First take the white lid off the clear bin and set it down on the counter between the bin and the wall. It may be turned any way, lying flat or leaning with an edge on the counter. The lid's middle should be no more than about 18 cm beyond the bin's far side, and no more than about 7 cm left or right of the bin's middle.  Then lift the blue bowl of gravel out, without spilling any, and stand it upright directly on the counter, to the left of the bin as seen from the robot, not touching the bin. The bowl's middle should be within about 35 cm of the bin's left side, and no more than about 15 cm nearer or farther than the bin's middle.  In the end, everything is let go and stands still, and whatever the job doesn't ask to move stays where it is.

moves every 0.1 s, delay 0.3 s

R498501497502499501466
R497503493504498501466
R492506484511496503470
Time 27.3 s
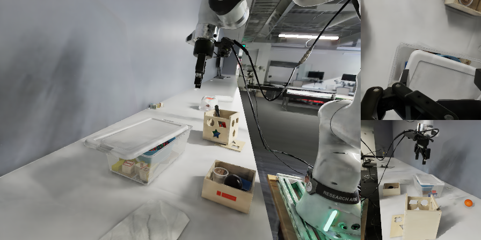C517 R518524425490597477487476404088e627449380

R489509476517494504479
R485512463524492506489
R484513454529491508500
R483515448532489509500
R483516445534488510500
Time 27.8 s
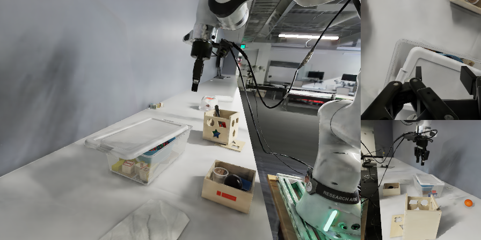C517 R514526421490598486493485401055e629449378

R483516446534488511500
R482517448534488511500
R481517449534488511500
R480516451534487511500
R478516452534487511500
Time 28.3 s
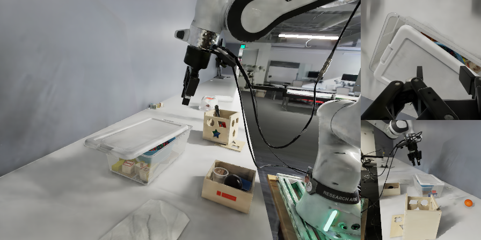C517 R506533401480595524508526404054e635450371

R475516453534487511500
R471520452532488510500
R468523452531488509500
R465527453530490508500
R460529452528491508500
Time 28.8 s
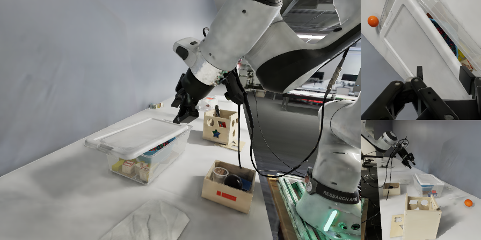C517 R499539380462572558518568429054e632450363

R454533451525491508500
R451539450522492507500
R455540455518494506500
R460541459515495505500
R469533469510497504500
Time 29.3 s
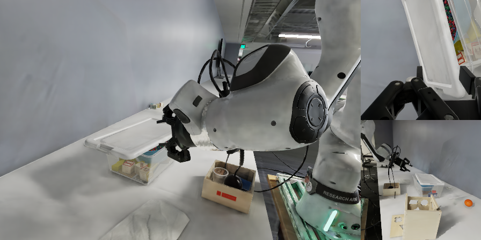C517 R490548363445538574518592467054e609452364

R476523479508499503500
R484510488504501503500
R489501494503501503500
R492496497501501503500
R494494499501501503500
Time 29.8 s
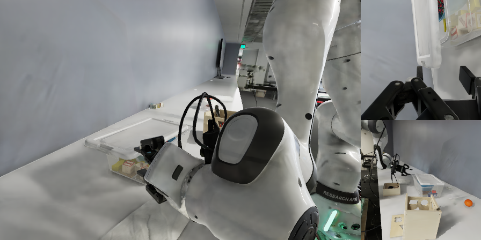C517 R479560350437523575517597484054e580464367

R496494500
R496495500
R497497499
R498499499
hold
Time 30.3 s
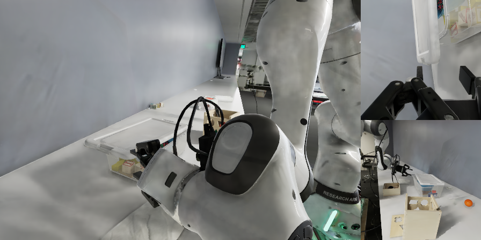C517 R478561350438521575515598485054e577467366

hold
hold
hold
hold
hold
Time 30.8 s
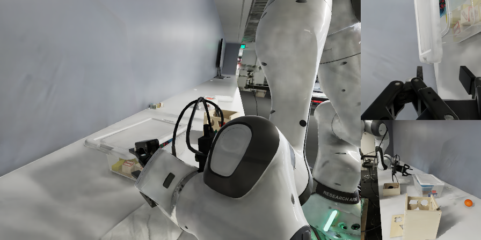C517 R477560349438520576514598486054e576467366

R495501510
R489504519500500499500
R480507530
R473511537
R472513534498499497500
R475513529498499497500
R483510516498499497500
R490507506498498497500
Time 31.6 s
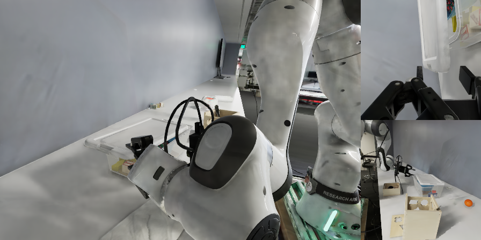C517 R472561358438517577512598488054e575468368

R496505498498498497460
R499503495498498497460
R499503496498498497460
R499502496498498497460
R498497496498498496468
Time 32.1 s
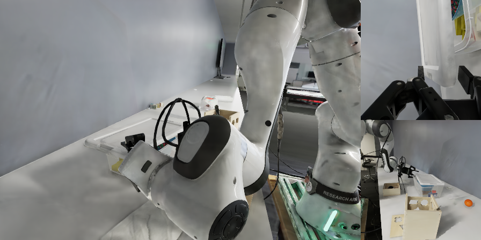C517 R467563364439517577512598488046e573469370

R498491496498498495478
R497476497498497492485
R498467498497497489486
R499457499496498487487
R500449500496498487487
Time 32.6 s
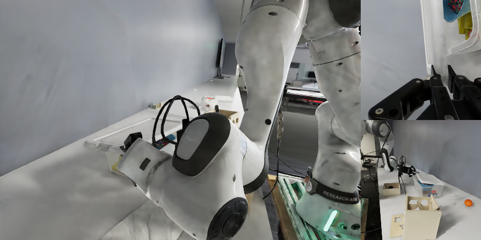C517 R466560364439517577512599488014e574468370

R501455501498498489488
R503465500498497491490
R504481501499498492490
R504492501499498493490
R504498501499498494490
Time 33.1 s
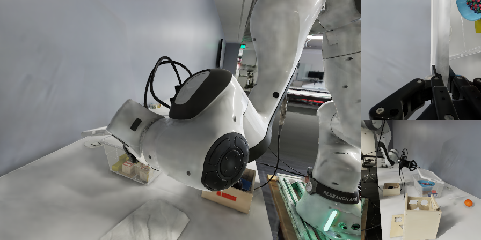C517 R464546363440524576522597486012e583462370

R504500500499498495490
R504499500499498496490
R504499500499498496490
R504498501499498497490
R504497501
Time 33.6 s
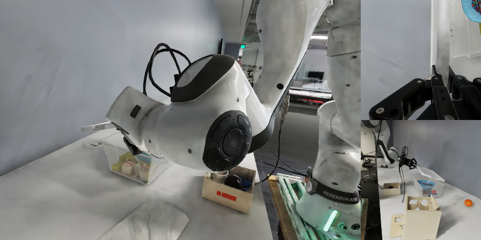C517 R464543363440526576524596486012e586460370

R504498501
R503499500
R502500500
hold
hold
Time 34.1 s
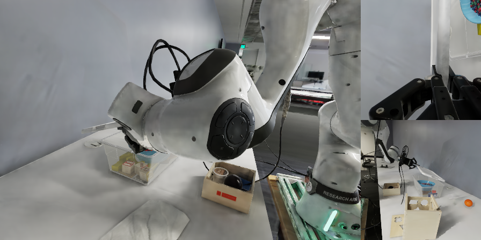C517 R465542363440529575528595485012e588459370

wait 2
R493503503499499498490
R488505505499498497490
R473510513497494493490
R459514519496491490490
R445518525495488487490
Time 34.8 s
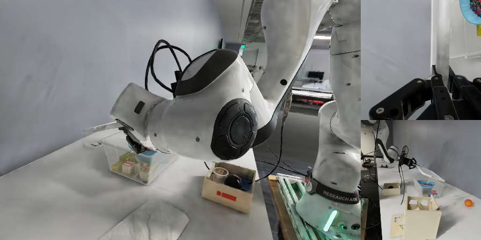C517 R465543364440529574529595486012e589458371

R437521529495487486490
R438530526496488487490
R442538521497489489490
R452545513498492493490
R461550507499495496490
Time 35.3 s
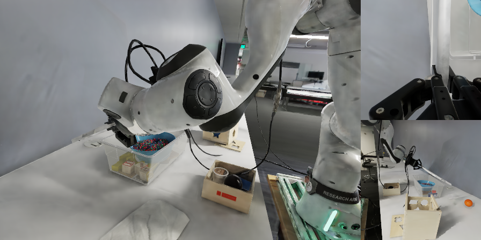C517 R453547372437543564543589484012e586460376

R470545503500497498490
R476540500
R481528497
R484519496
R487511496
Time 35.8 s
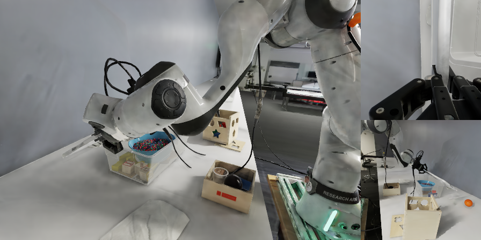C517 R441561378436550558552584485012e576467382

R489507497501500503490
R490506497501500503490
R490506498501500503490
R491506498501500503490
R491506498
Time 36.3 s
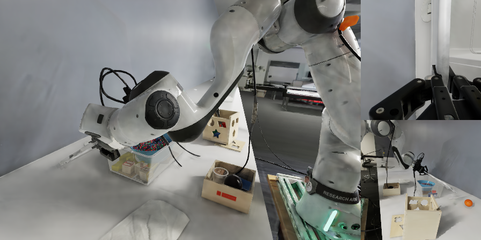C517 R439566378436551557553583485012e572471384

R492506498
R494504499
R497502500
hold
hold
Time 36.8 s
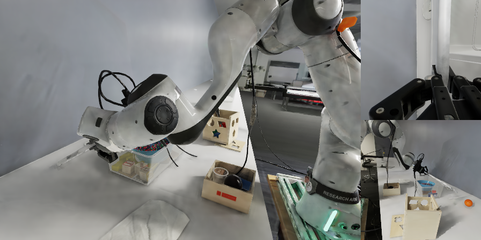C517 R438567377435550557552584486012e571472383

R502499501
R502499501
R502499501
R502499500
hold
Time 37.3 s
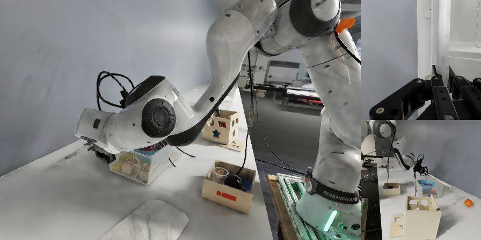C517 R436567377434549557551585486012e570473383

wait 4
R502500500500500499528
R502500500500500499528
R504497498500500499527
R507494495500500499518
R515488491499501499500
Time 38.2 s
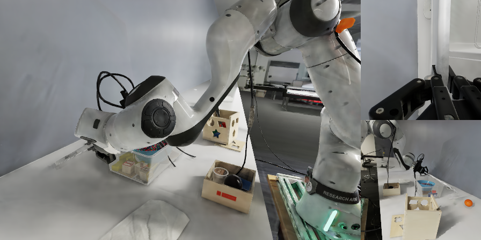C517 R436567377435549558551585486012e570473383

R522481488498502499495
R533475493493507499494
R541471499489512500500
R549470514481521500500
R553471527475527501500
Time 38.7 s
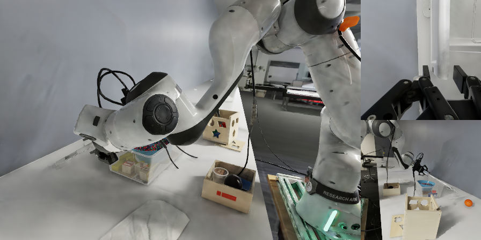C517 R439564374436550558550585483036e572470382

R553477537470532502500
R552482541467534503500
R548492542465534504500
R545498542464534504500
R543503542465535505500
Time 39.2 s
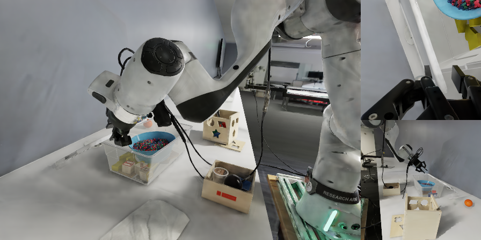C517 R455555380455567560540574447034e584461380

R541505542465535505500
R539505543466534505500
R537505544466534506500
R536503546467534506500
R535503546468535506500
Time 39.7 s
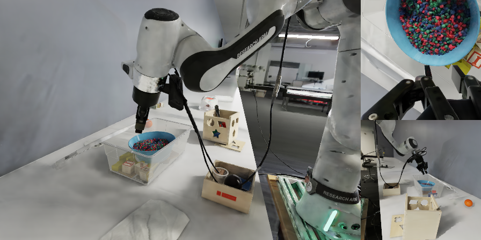C517 R472556395480590539503540409034e596455380

R534502547468535506500
R534502547468535506500
R532502544471532505500
R531501541474529504500
R524500531481522503500
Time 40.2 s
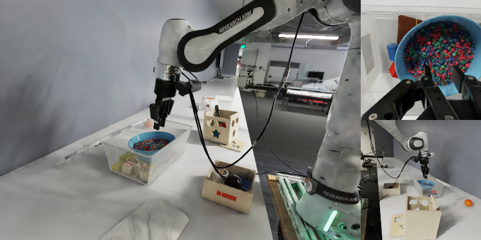C517 R486559409488599506461501408034e603453381

R517498523486516502500
R510496514492509502500
R504495509496505502500
R502496507499502502500
R501496507
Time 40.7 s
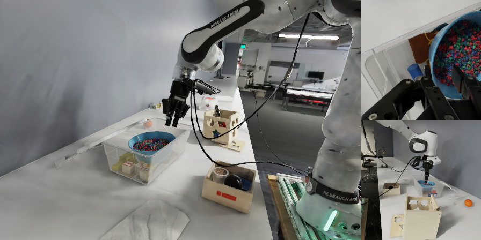C517 R496562422482596477431472433034e605453385

R502496508
R502496508
R502496508
R502497506
R501498504
hold
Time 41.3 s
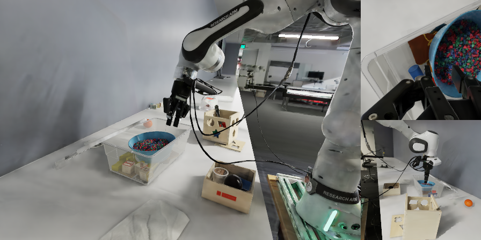C517 R497561422481595476430469436034e606453385

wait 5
R497510498
R496519495500500499500
R493532493
R488541490
R486540491
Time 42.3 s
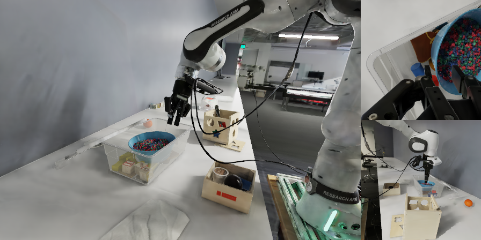C517 R498561424481595476430469436034e606452385

R486536492
R488523496
R490513499
R492507500
R492504501
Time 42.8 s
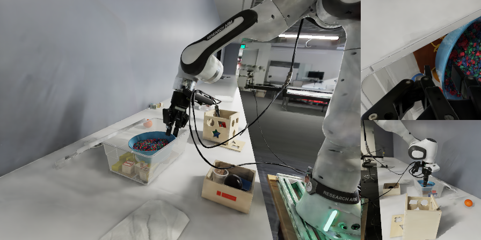C517 R497572420481595475430469436034e603454388

R492503500502500500466
R493503500502500500466
R495503500501500499469
R496502501500501499479
R497501502500501499488
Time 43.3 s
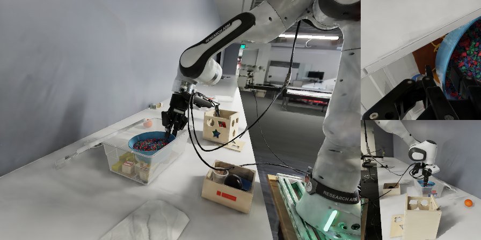C517 R496574420481595475430469436026e601455389

R498500502
hold
hold
hold
hold
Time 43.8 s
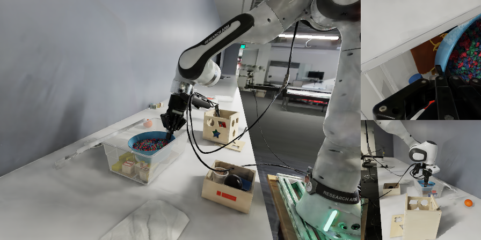C517 R495575420481595476430470435003e600455390

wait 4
R500495500
R500491500
R500481500
R501470500499500501497
R502455499498500504497
R504442498497500507497
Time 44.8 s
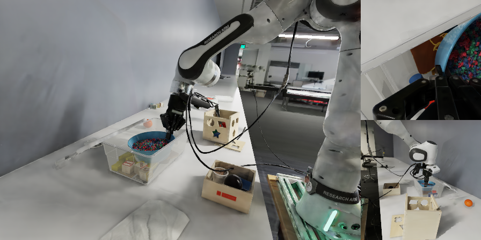C517 R494575420481595476429470436003e601455390

R507431495496500510497
R510425493495499512497
R512435492496498512497
R512447491497497510497
R511465491498497507497
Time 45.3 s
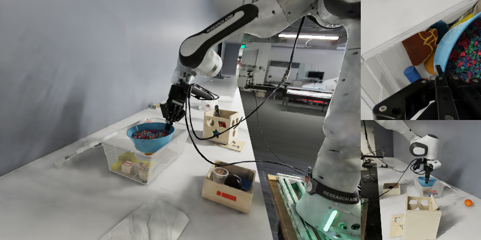C517 R493563421477594474429466438003e604453387

R511479491498497505497
R510487492498497504497
R509489493498497504497
R508488493498497504497
R507487494499497504497
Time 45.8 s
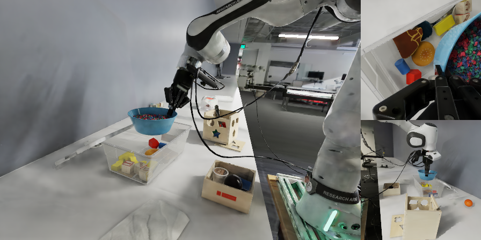C517 R494550421471592472431460439003e610451380

R506488495499497503497
R506490496
R504495497
R502499499
hold
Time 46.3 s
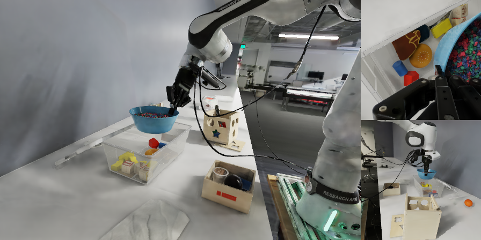C517 R496548419469590470434457439003e612451379

R499503501
R498502501
R497501501
R497501501
R497501501
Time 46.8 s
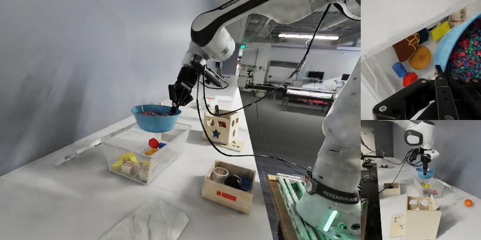C517 R497547419469590470435457438003e613450377

R497501501
R497501501
R497500501
R497499502
R497499502
R497498501
R498499501
hold
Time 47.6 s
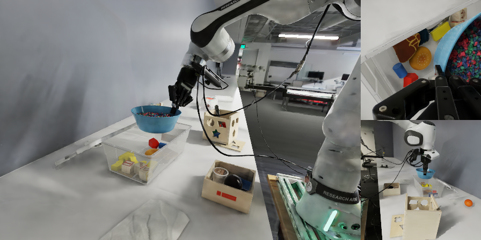C517 R497548419469590470435457438003e613450378

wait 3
R498500494501502500497
R495500487
R488500470501506500497
R482500454501509500497
R476500436502512500497
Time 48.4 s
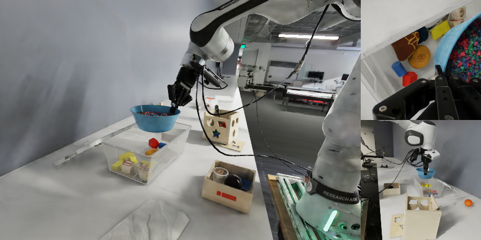C517 R496547419469590470435456438003e612450378

R476500424503514499497
R477500420503516499497
R478499420504517499497
R478500424504517500497
R478500427504517500497
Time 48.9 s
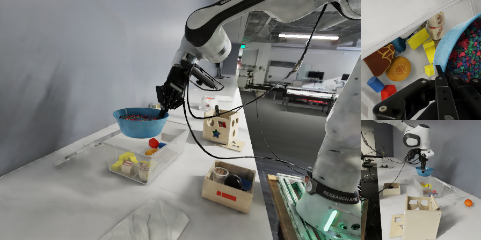C517 R487547400467590472429457444003e612450375

R476502430504516500497
R474503431504515500497
R472512435503514501497
R469519439501513502497
R472533450500511502497
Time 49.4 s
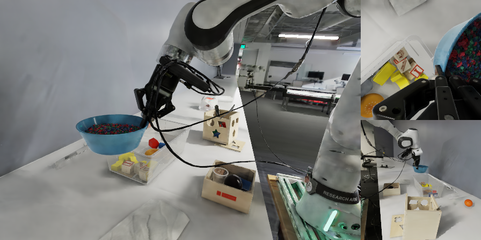C517 R478547369464591480419459457003e611451369

R474545460499509502497
R479555471498506503497
R483559478498504503497
R487558484498502503497
R492554488498501503497
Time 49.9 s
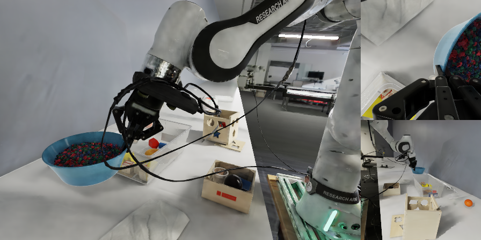C517 R471557350463592489414462468004e602453374

R494542489498500503497
R496531489499500503497
R497517489500500504497
R497507488500499504497
R500503488500499503497
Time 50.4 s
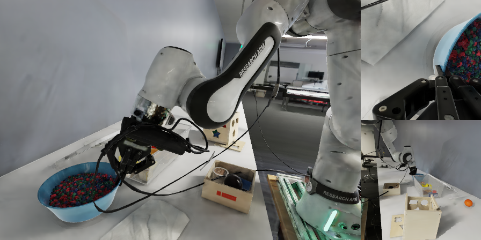C517 R468578348464592488412462471004e587460382

R501502489
R501502489
R502502489
R502502489
R502502489
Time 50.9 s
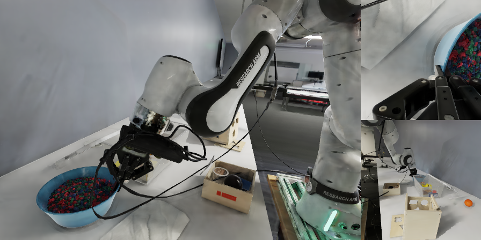C517 R467581348463592488412461472003e584461382

R502502491
R502501494
R503501498
R503500501
R503500502
R503500502
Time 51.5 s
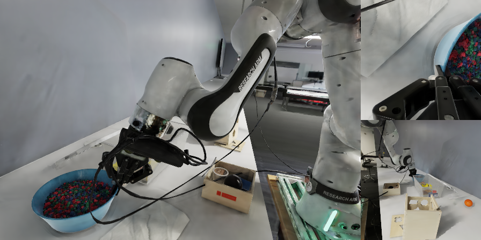C517 R466581345461591487413459471003e584462382

R503500502
R502499502
R502499502
R502499502
R502499502
R502499501
R502500501
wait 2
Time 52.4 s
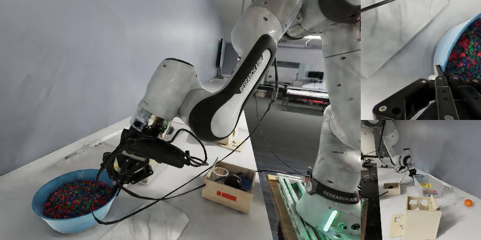C517 R467582345461591487414459471003e584462382

R500500501500500500523
R500500501500500500523
R500500500500500500521
R501502500500500499511
R501504499
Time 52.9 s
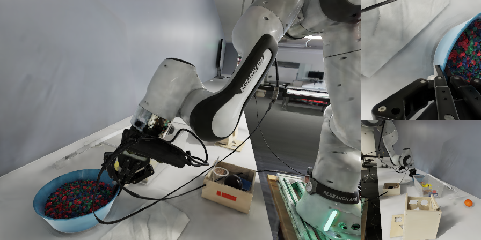C517 R467581345461591488414459471005e584461382

R502505499
R501504499
R501504499
R500503499
R499503499
